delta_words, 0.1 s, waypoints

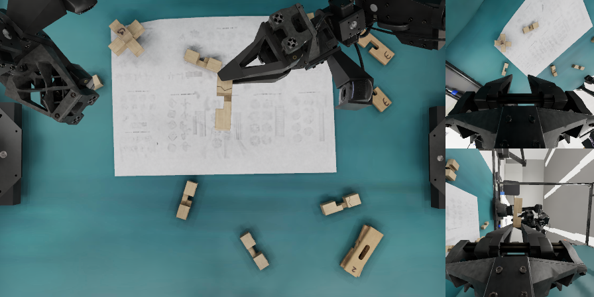R 8 465 103, -87 0 -49, -1 -100 1, 19. L -197 490 108, 21 97 8, 73 -10 -68, 39. Camera 698, 0 100 2, 100 0 0

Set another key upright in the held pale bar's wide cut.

R right 2 near 2 ccw 1 close 19 L left 70 down 120 away 10 tipnear 2 cw 18 tipleft 11 open 1
